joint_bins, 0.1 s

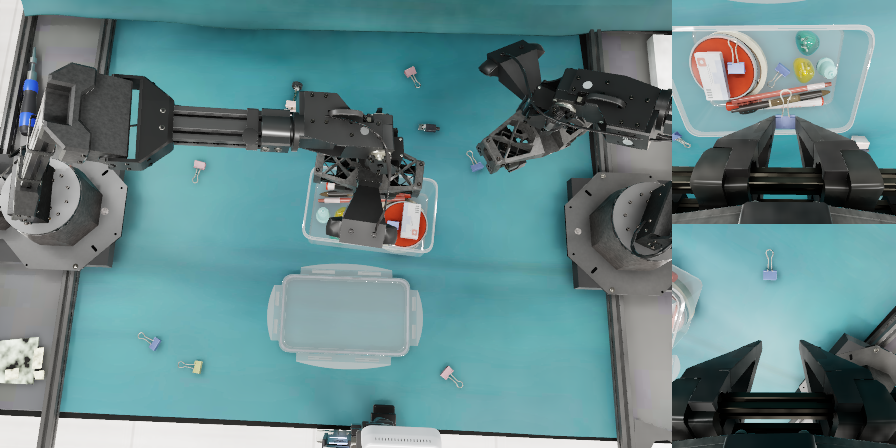R joints -25 -20 45 0 65 40, 88 -260 127, -1 1 -100, 45 -90 -1, 36. L joints 4 32 -21 1 81 99, 36 -28 110, 1 4 -100, 9 99 4, 18. Camera -237 -1 969, 24 1 -97, 4 -100 0

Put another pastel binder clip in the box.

128 127 129 127 128 128 144 128 130 126 128 128 127 0
